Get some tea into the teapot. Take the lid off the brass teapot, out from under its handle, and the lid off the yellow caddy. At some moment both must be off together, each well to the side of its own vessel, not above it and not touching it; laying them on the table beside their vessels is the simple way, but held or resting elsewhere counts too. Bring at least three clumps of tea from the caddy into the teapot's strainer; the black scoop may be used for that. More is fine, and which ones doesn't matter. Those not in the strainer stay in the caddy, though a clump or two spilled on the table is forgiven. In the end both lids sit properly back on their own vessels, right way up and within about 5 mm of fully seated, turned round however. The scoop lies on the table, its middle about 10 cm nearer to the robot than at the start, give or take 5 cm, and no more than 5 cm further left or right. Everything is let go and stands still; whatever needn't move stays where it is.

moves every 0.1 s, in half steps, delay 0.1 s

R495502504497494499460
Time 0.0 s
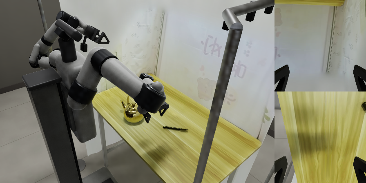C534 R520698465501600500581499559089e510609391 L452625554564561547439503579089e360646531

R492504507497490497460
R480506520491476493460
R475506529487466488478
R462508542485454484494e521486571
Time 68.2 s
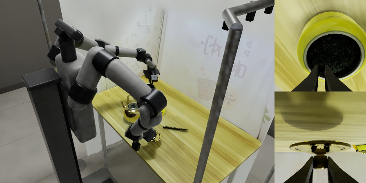C534 R524727468557567548436500576018e512621401 L523713578502600500401502484009e441633546

hold
hold
hold
hold
L496494491504500505500
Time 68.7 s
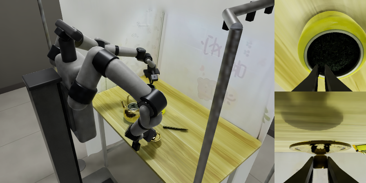C534 R524727468557567548436500576018e512621401 L522713577502600500401502484009e441632547

L497490482507500508500
L496478455513506512500
L496464438521508516500
L488450412526516518500
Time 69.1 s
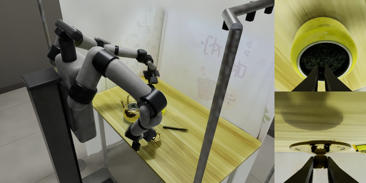C534 R524727468557567548436500576018e512621401 L520712571493599507401494485009e440630547

L482442402527518520500
L473436401524522519500
L471432406521526516500
L466434406519530510500
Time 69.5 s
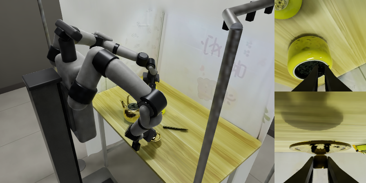C534 R524727468557567548436500576018e512621401 L513701546480594526402479500009e439620547

L463436407517530506500e503422486
L455442408516534503500e500414483
L454442406516538496500
L450458401513540489500
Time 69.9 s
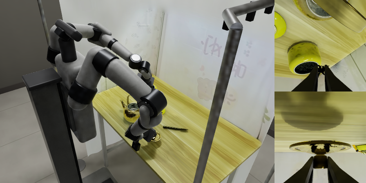C534 R524727468557567548436500576018e512621401 L503690525484590541406474520009e438607545

L437478413512540487500
L436510432511538483500e498454477
L443534445511536479500e513466472
L463560469512540470500
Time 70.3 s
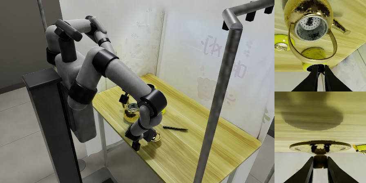C534 R524727468557567548436500576018e512621401 L488693512504586551411480541009e438601541

L478582476510546464500
L488584496509540467500
L510572505506538466500
L538546522503524475500e497554514
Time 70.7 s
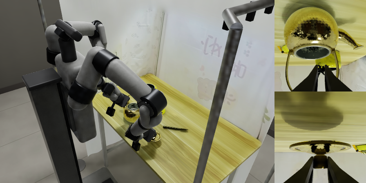C534 R524727468557567548436500576018e512621401 L483707511534579550422494562009e442605539

L539536530502512489500e474542527
L541526529500504494500
L530530534
L525520516
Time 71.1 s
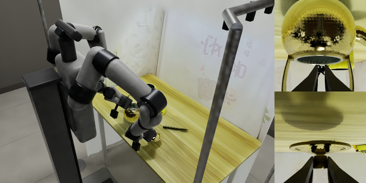C534 R524727468557567548436500576018e512621401 L490715517545575548427500569009e440614542

L517514511e477528517
L508508505499500498515e477522517
L503504507501498497515
L500502504502500499510
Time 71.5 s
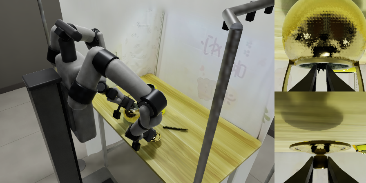C534 R524727468557567548436500576018e512621401 L492717517546575547427501569022e438617544

L504500505
L505500502
L505498502
L504498500
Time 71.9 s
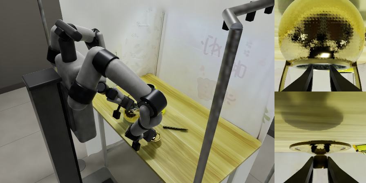C534 R524727468557567548436500576018e512621401 L492717518546575548427501569023e438617544

hold
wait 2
L496492495499498503500
L492484490495494504500
L483462479490484508500
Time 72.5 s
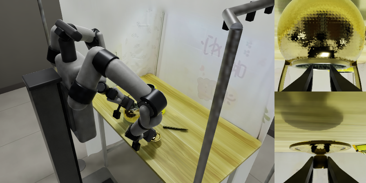C534 R524727468557567548436500576018e512621401 L492716518545575548427501568023e437617544

L478442465487476511500e470482516
L489416459481472512500e460476519
L493404464477468513500
L510412481475468514515
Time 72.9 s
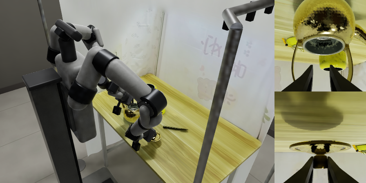C534 R524727468557567548436500576018e512621401 L489701510528585545414501551023e432612547

L535418497476472511515
L556444519476470509508
L568468534476468509500e503508507
L577506546473466508500e517530504
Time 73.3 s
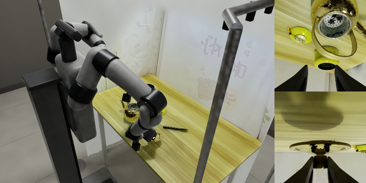C534 R524727468557567548436500576018e512621401 L501687513515593535405504532037e430611549

L583526554472466504500
L580548542471466502500
L573562541471464502500
L566578533473464502500
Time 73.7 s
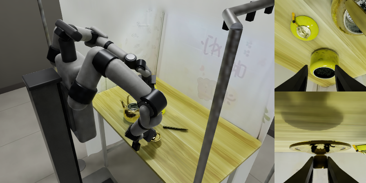C534 R524727468557567548436500576018e512621401 L517695526506598521400505504037e435621548

L563584530474464499500
L553592521477462500500
L547596516477462500500
L534588504481466501500
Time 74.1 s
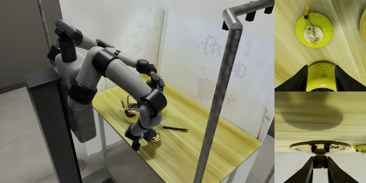C534 R524727468557567548436500576018e512621401 L529712536502600508403504475037e442635544

L525576499484470502500
L518550491489480500500
L514528491493486498500
L509510495497494499500
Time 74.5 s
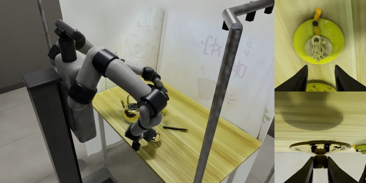C534 R524727468557567548436500576018e512621401 L531724536500600500408500461037e447643538

L507500497
L506496498
L506496498
L506496498
L506496498
L506496498
L506496498
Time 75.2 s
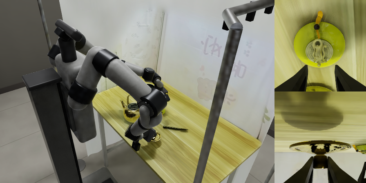C534 R524727468557567548436500576018e512621401 L532725536500600500409500459037e448644537

L504498499
hold
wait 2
L500512500500496500500
L502526499500490500500
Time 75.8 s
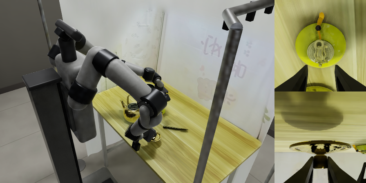C534 R524727468557567548436500576018e512621401 L532725536501600500409501459037e448645537

L499540498498488501500
L497546497498490501500
L497534499
L499522496
